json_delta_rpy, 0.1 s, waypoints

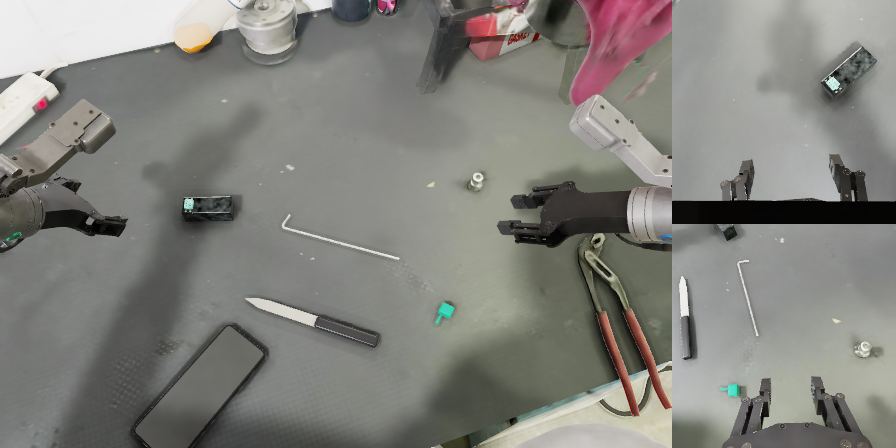R 367 -266 141, 56 52 -65, 62 -78 -9, 39. L 577 234 122, 48 -29 -83, -78 -57 -25, 72. Camera 133 59 713, 46 -17 -87, -34 -94 0

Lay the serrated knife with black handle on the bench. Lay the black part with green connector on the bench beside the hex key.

{"right": {"position": {"x": -7.1, "y": 78.1, "z": -14.6}, "rotation": {"roll": -2.0, "pitch": 2.4, "yaw": 5.2}, "grip": 0.52}, "left": {"position": {"x": 4.7, "y": -31.0, "z": -6.5}, "rotation": {"roll": 10.2, "pitch": 6.6, "yaw": -13.9}}}
